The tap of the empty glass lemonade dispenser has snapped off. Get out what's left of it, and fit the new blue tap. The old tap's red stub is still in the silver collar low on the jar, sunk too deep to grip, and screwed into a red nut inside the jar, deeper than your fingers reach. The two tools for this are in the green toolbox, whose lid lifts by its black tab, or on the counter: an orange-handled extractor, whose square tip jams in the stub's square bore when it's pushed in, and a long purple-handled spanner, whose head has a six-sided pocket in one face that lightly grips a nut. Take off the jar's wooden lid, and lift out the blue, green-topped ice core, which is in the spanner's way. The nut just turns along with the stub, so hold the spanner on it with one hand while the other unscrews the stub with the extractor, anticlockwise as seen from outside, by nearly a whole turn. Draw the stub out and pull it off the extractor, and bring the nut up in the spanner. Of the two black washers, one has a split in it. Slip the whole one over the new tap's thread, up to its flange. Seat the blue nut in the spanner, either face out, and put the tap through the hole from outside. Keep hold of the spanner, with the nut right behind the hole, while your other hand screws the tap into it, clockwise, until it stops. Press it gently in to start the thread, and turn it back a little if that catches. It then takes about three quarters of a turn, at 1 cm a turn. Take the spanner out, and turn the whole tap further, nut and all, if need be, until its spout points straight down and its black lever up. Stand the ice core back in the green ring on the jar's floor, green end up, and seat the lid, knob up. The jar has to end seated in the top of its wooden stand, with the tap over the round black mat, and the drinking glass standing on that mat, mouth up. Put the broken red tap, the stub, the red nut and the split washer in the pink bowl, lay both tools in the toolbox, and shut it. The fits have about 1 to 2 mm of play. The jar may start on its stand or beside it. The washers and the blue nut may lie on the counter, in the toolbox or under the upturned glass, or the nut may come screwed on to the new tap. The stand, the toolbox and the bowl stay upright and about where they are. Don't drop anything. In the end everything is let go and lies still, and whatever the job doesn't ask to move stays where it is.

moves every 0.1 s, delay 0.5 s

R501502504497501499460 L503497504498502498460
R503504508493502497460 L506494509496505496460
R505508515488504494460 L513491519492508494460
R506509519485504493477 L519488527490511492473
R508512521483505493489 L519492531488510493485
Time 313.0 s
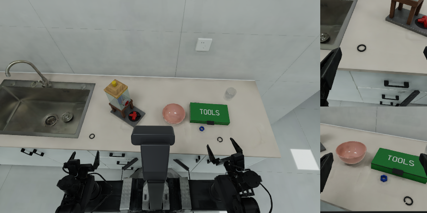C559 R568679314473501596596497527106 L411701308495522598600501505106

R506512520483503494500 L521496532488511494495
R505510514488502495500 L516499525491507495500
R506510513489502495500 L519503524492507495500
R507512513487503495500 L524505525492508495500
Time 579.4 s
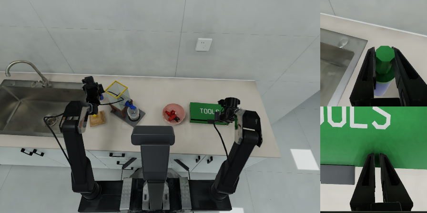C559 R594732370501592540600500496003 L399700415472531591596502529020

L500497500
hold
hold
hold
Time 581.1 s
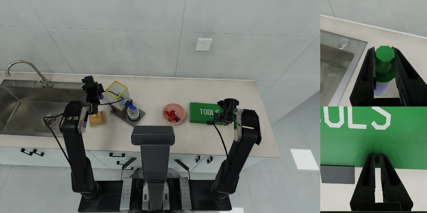C559 R594735370502592538600500496003 L399699416472529591596501529020

R500493500500500500500 L501490500501501500490
R501484500 L501479500
R500473493502500500540 L502459499502502500490
R498465488503500500540 L504444499504503500490
R498470483502500500534 L504444499505503500490
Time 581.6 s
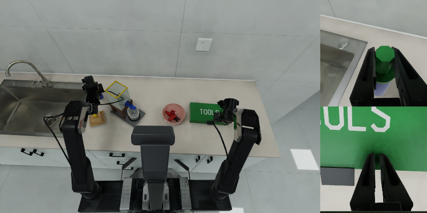C559 R594735371502592539600500496003 L399699416472529591596501529020

R499479483501500500515 L503451499504503500490
R499486483501501500505 L502461499502502500490
R499492487 L501475499
R499493491 L502472499502502500490
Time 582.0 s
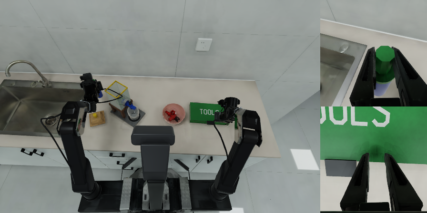C559 R594730369501593537600500496026 L400690415474529592596501527020

R500494493 L503469499501502500490
R500494492 L502460499503502501490
R500495494 L502468499503502501490
R500497497 L503470500502502500490
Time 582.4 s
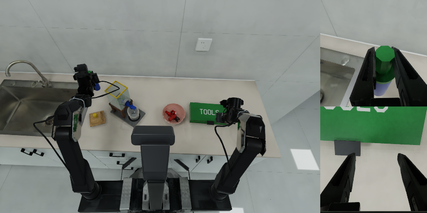C559 R593723363502592539600500497050 L401673415477525594597500524020

R500499498 L504470501501502500490
R500499499 L506461502502503500490
L505474501
L512480497501504500490
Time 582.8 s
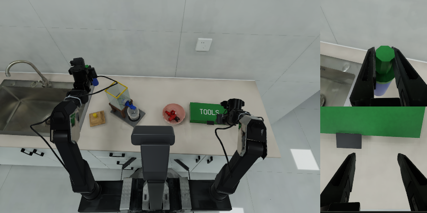C559 R593721361502592539600500496050 L402661414480522595598500521020

L521483492498507500490
L526473489499509500490
L519475491501507500490
L522488489499507500490
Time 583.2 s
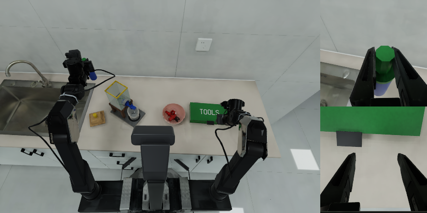C559 R592721360502592539600500496050 L403648414483520596598499518020

L530503486496510500490
L538506483495513500490
L525503487496508500490
L525504488496507500490
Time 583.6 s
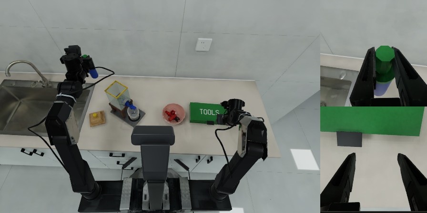C559 R592721360502592539600500496050 L409641411490521597599500510020

L531507487496510500490
L538509484495512500490
L525507488496508500490
L523513490497507500490
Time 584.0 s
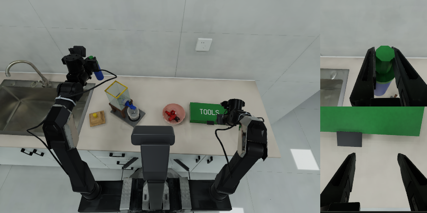C559 R592721360502592539600500496050 L419640406502525597600500498020

L526520489497508500490
L526521489497508500490
L515529494497505500490
L504533499
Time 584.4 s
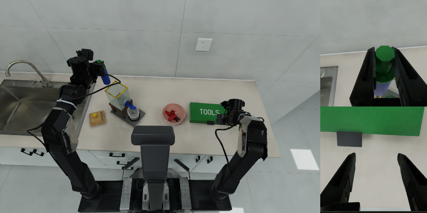C559 R592721360502592539600500496050 L430642401513529595599500486020

L501534500
L500538500498500498490
L500535500498500497490
L500529499498500498490
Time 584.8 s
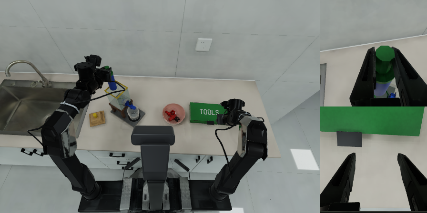C559 R592721360502592539600500496050 L438650397522532592597500477020

L498525500498500497490
L498522500498500496490
L497522500498500496490
L499519500498500497490
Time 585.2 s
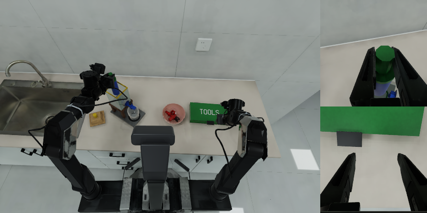C559 R592721360502592539600500496050 L439661397523532592597499476020

L499515501
L499512501499500498490
L499510501
L499511501498500498490
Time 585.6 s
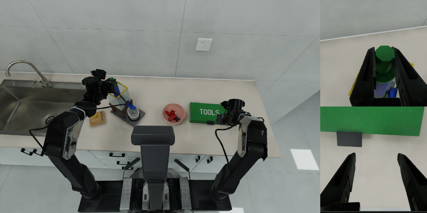C559 R592721360502592539600500496050 L438669397525533591597495476020

L500511501498500497490
L500511501
L500508500
L500505500
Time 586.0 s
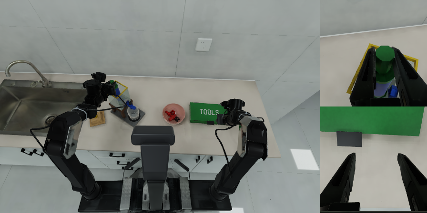C559 R592721360502592539600500496050 L438673397525532591597493476020

L500503501
L500502501
L500502501
L501503501
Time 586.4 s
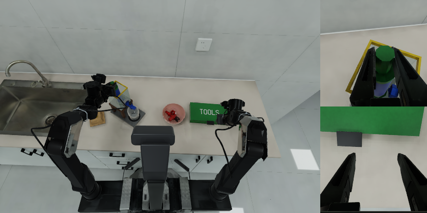C559 R592721360502592539600499496050 L437676397526533591597491476020

L501502501
hold
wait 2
L499502499501500498490
L498505497503500497490
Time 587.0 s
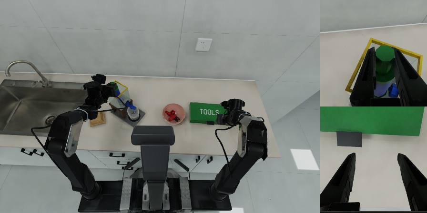C559 R592721360502592539600500496050 L437677397526533591597490476020

L498510497
L497514498
L497510500500500501490
L496506500500500503490
L501502499501500505490
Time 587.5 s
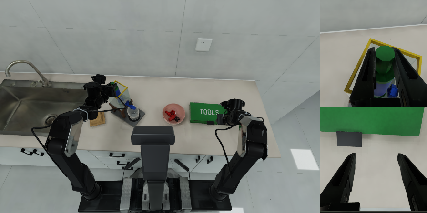C559 R592721360502592539600500496050 L437677397527530591596488475020

L505501498501500506490
L507501498501500506490
L504501498501500504490
L504503498501500503490
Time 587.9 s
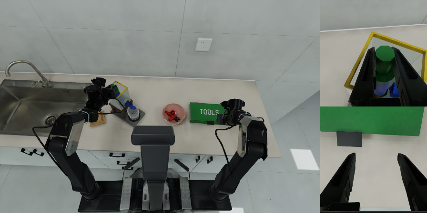C559 R592721360502592539600500496050 L436681396527530591596488475020

L505504498501500504490
L506505498500500505490
L504505498500500504490
L502505499
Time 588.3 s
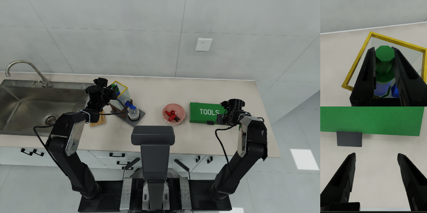C559 R592721360502592539600500496050 L438681396525530592597494475020

L501504499
L501504499
L501504499
L500504499
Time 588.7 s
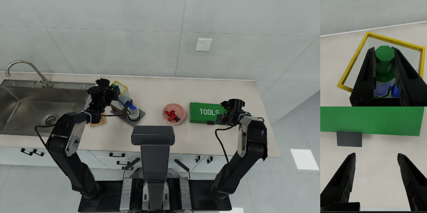C559 R592721360502592539600500496050 L439681396524530593597498476020

L500503500
hold
L500501500499500500524
L500501500499500500524
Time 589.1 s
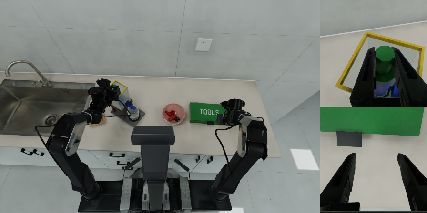C559 R592721360502592539600500496050 L440681395523529593597499476020

L500502500499500500520
hold
hold
hold
hold
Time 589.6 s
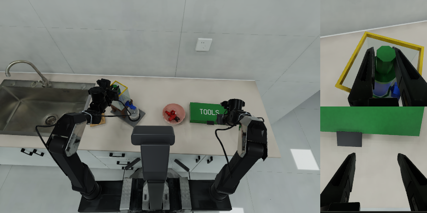C559 R592721360502592539600500496050 L440681395524529593597500475031

L497493493
L495486485
L486480478499501502507
L479480475497503505507
L476486479496502505500
L472493483495503505500
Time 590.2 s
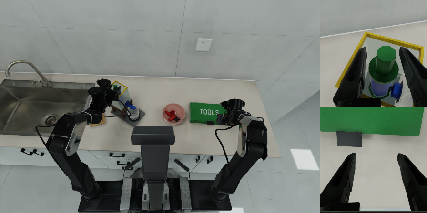C559 R592721360502592539600500496050 L440682395524530592597500475042

L467499485494505505500
L461503486493504506500
L464510487494503504500
L468517487494502502500
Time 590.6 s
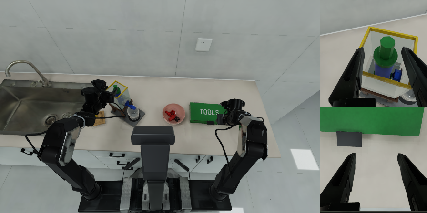C559 R592721360502592539600500496050 L435676388525534590596503472048

L470524487494503501500
L480519491495501501500
L483523492496500500500
L484528490498502500500
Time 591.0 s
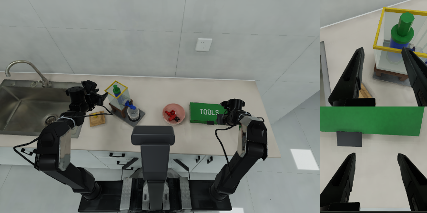C559 R592721360502592539600500496050 L424677382530543585593507464049

L480535488497502499500
L481537489497501499500
L482537491498501499500
L484538491498501498500
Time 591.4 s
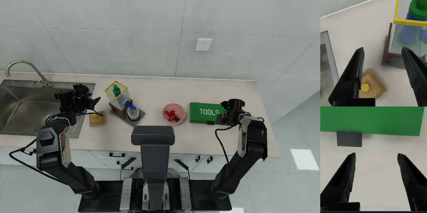C559 R592721360502592539600500496050 L414684378532549581591507459049

L489525494
L489524494498500499500
L487527493500502499500
L485533492
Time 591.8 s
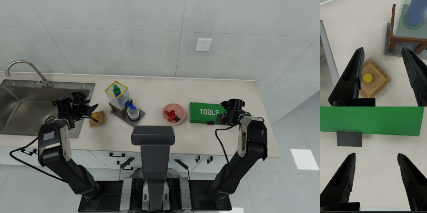C559 R592721360502592539600500496050 L408695375535550579590506456049

L489527493497500498500
L492519495
L492516496500500499500
L492517495
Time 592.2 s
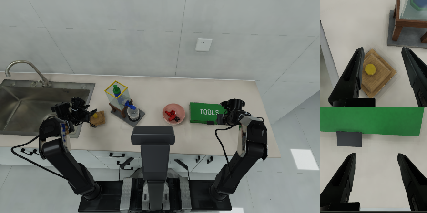C559 R592721360502592539600500496050 L403705373537550578589505455049

L494516495500500498500
L495512497
L496510497
L496508497
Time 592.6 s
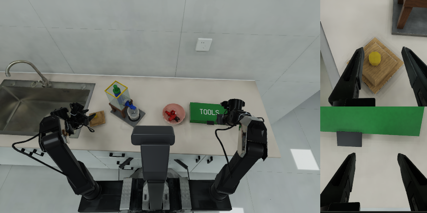C559 R592721360502592539600500496050 L399714372539551577589502454049

L496507497500501500500
L496507498
L497507498
L498504499
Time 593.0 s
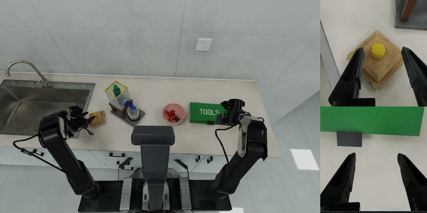C559 R592721360502592539600500496050 L397720370540550577589501454049

L499502499
hold
hold
hold
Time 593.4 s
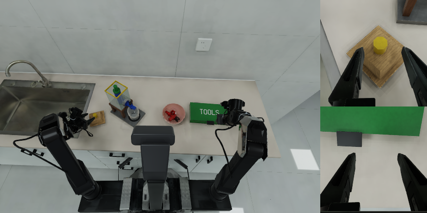C559 R592721360502592539600500496050 L396723370540550577588501453049

L503506505
L506512510
L506512507
L507510507
L505509508500501499500
L505509509
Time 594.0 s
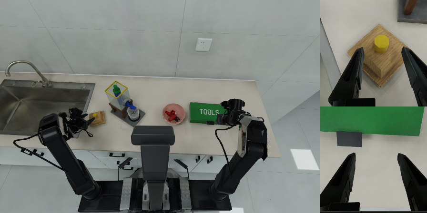C559 R592721360502592539600500496050 L395723370540550577588502453049

L504507506
L503504506
L503504505
L504505506
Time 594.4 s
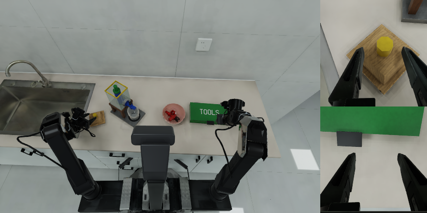C559 R592721360502592539600500496050 L397728373540550577588502453049

L504506506
L504506506
L503504504
L502501502
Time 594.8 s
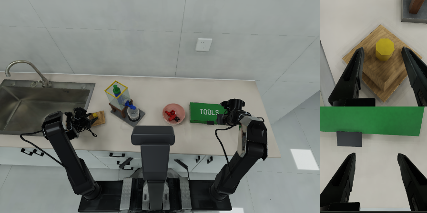C559 R592721360502592539600500496050 L398730375541550577588501452049

hold
hold
hold
hold
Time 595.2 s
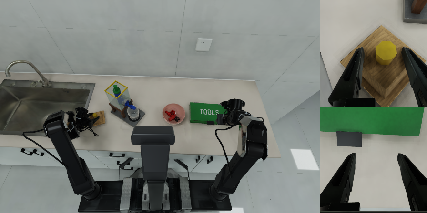C559 R592721360502592539600500496050 L399732376541550576588501452049

L501500501500500500460
L501500501500500500460
L501500500500500500464
L500500500500500500479
L500500500500500500479
L500500500500500500479
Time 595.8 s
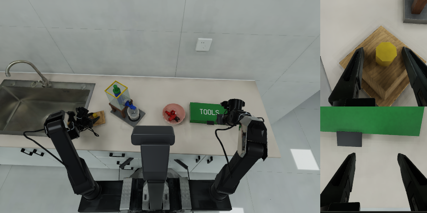C559 R592721360502592539600499496050 L399733377541550576588501452042

L499493500
L499486500
L499473501502500501490
L499464502
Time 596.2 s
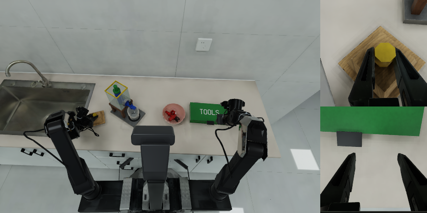C559 R592721360502592539600499496050 L399733377541550576588501452022

L500473502
L500487502
L500497500
hold
hold
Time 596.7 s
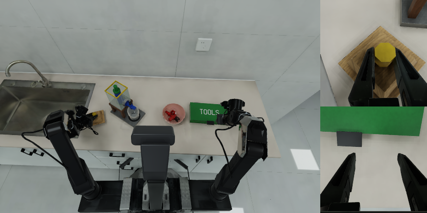C559 R592721360502592539600500496050 L399728377541551576588499453022

hold
L503490499499499500490
L505481498497497500490
L510462498497496501490
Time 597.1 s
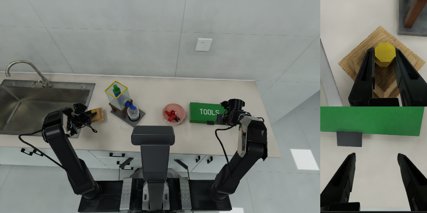C559 R592721360502592539600500496050 L400723377541550577588501453022

L514449497498495501490
L517441496498495501490
L517439495498494501490
L517439495498494501490
L517439494498494502490
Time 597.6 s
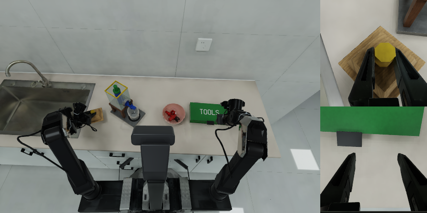C559 R592721360502592539600500496050 L400720376538553576590499456022

L517439495499494502490
L517438494500494501490
L518438496500493501490
L518439498500493502490
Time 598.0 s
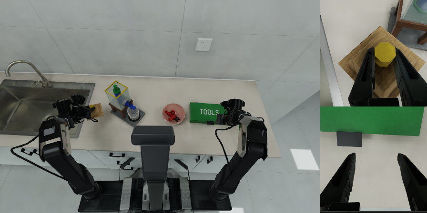C559 R592721360502592539600500496050 L405700373531559575593497464022

L524444508500491502490
L527450516500488502490
L533470523501489501490
L534488526502490500490
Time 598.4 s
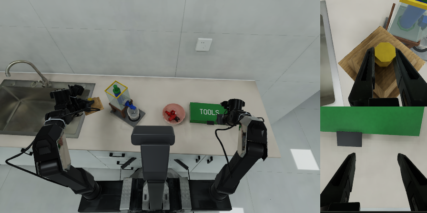C559 R592721360502592539600500496050 L411679371522563575597497474022

L533497525502491500490
L530503527503491501490
L527504528505491500490
L525505527504492500490
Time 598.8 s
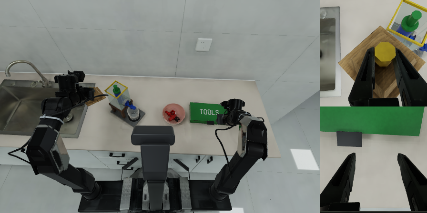C559 R592721360502592539600500496050 L418659374506564577600500492022

L517503518503496500490
L513505514502497499490
L509505513503495499490
L510505513502496499490
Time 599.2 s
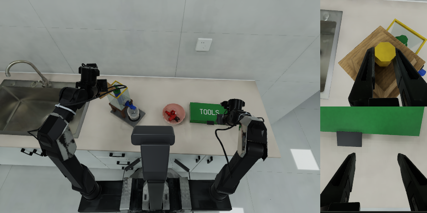C559 R592721360502592539600500496050 L429659383494562578600502507022

L509507511501497499490
L506505508
L504504505
L502503503500499499490
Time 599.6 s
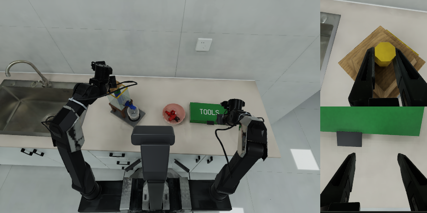C559 R592721360502592539600500496050 L435662390488560579599501515022

L500505502
L500506502499499500490
L500507502499499499490
L500504501
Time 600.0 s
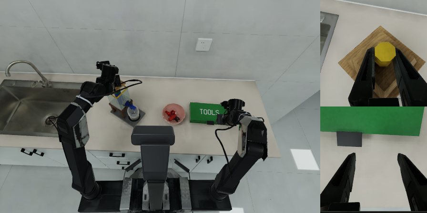C559 R592721360502592539600500496050 L438665394485560579598501518022

hold
hold
hold
hold
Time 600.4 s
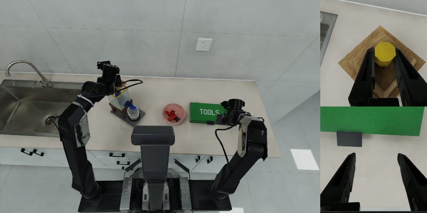C559 R592721360502592539600500496050 L438667395485560578598500518022

L501502500
L502506498
L501510498
L499512499
